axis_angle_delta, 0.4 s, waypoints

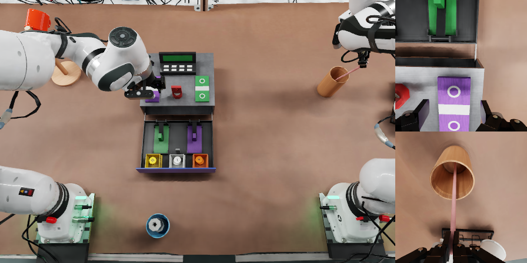R 481 -592 214, -16 -44 -88, 94 -34 0, 7. L 408 215 150, 10 0 -99, -1 100 0, 74. Camera -99 22 1033, 36 1 -93, 0 -100 -1

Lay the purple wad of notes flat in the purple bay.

right position: 0.0 0.0 0.0; gripper: 0.0
left position: 0.0 -0.3 0.0; rotation: 0.09 0.85 -0.51 0.2; gripper: 7.4
